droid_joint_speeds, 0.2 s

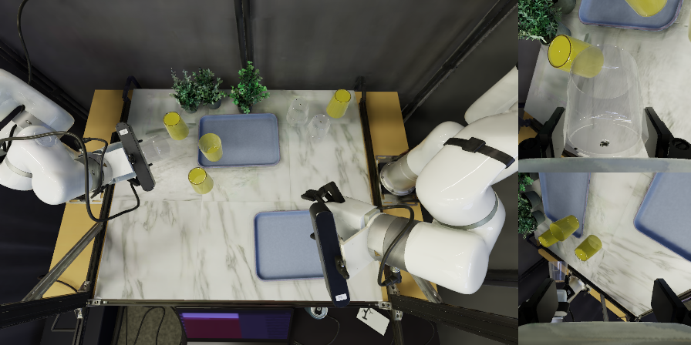R joints 48 -25 -44 -43 67 39, -179 -169 302, 36 53 -77, -80 -26 -55, 89. L joints -31 -47 -9 41 70 -65, 27 297 153, 58 -20 -79, -80 -32 -51, 68. Camera -282 -56 872, 33 0 -94, 1 -100 0

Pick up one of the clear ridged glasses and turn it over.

[0.00, 0.00, 0.00, 0.00, 0.00, 0.00, 0.00, -0.01, 0.08, -0.12, 0.23, -0.04, 0.02, 0.48]
